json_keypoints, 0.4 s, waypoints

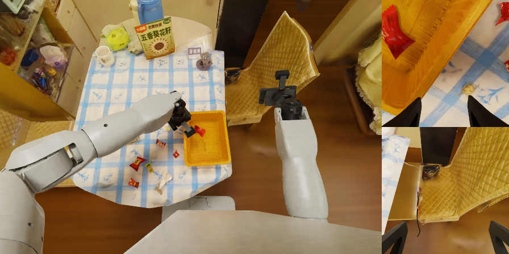R 601 -292 239, 79 -10 -61, -1 -99 15, 89. L 494 112 100, -2 -3 -100, -59 81 -1, 49. Base. Head 0 69. Camera 159 58 932, 36 0 -93, 1 -100 0
{"right": {"points": [506.0, -280.8, 312.4, 601.0, -238.4, 231.4, 600.1, -346.5, 247.5]}, "left": {"points": [496.2, 114.7, 220.2, 474.0, 139.5, 99.9, 514.6, 83.9, 100.6]}, "base": [0.0, 0.0, 0.000], "head": [0.000, 1.198]}

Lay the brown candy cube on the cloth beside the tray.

{"right": {"points": [505.9, -280.8, 312.3, 600.9, -238.4, 231.3, 600.0, -346.5, 247.3]}, "left": {"points": [505.0, 180.9, 194.6, 489.3, 212.5, 74.8, 518.7, 150.0, 74.4]}, "base": [-0.1, 0.0, 0.000]}
